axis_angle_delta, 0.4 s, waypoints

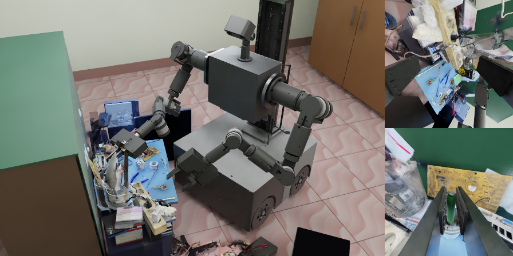R 702 -221 231, 96 6 -26, 6 -100 0, 11. L 585 88 224, 55 -50 -67, 49 -45 74, 86. Base. Camera 1393 988 1324, -58 -58 -56, -71 71 0

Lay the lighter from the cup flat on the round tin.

right position: 0.1 -0.1 1.3; rotation: 0.44 -0.77 -0.47 0.2; gripper: 0.0
left position: 0.0 0.0 0.0; gripper: 8.6
base: 0.0 0.0 0.0
